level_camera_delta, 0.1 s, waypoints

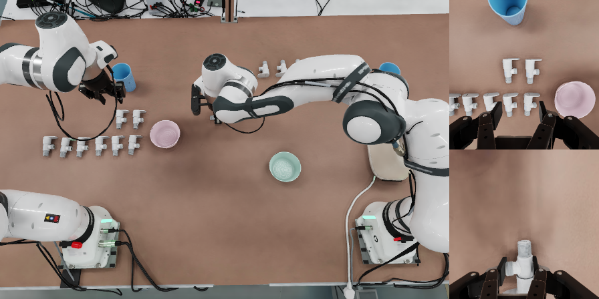R -33 1005 517, 0 100 -2, -4 2 100, 41. L -397 814 488, 0 100 0, 100 0 3, 58. Camera 1025, -1 94 35, 100 1 0

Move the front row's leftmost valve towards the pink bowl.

R498500500501501499460 L500499500500500500501
